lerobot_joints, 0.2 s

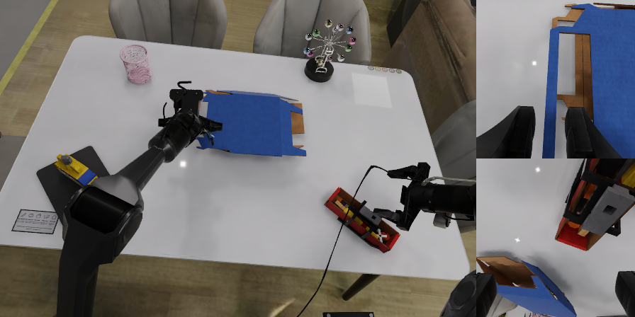R joints -35 93 -66 41 61 63, 337 -360 145, 42 42 -81, -88 40 -24, 87. L joints -24 129 -103 27 37 -45, 537 126 95, 64 0 -77, 1 -100 0, 22. Camera 6 47 814, 51 -6 -86, 3 -100 9
{"right_j1.pos": -34.6, "right_j2.pos": 93.1, "right_j3.pos": -65.8, "right_j4.pos": 40.7, "right_j5.pos": 61.2, "right_j6.pos": 63.1, "right_grip.pos": 97, "left_j1.pos": -24.2, "left_j2.pos": 128.8, "left_j3.pos": -102.8, "left_j4.pos": 27.1, "left_j5.pos": 37.1, "left_j6.pos": -44.6, "left_grip.pos": 24}

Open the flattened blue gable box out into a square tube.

{"right_j1.pos": -20.7, "right_j2.pos": 97.0, "right_j3.pos": -75.0, "right_j4.pos": 41.9, "right_j5.pos": 59.6, "right_j6.pos": 50.5, "right_grip.pos": 98, "left_j1.pos": -24.0, "left_j2.pos": 129.8, "left_j3.pos": -103.1, "left_j4.pos": 28.6, "left_j5.pos": 35.1, "left_j6.pos": -45.3, "left_grip.pos": 25}
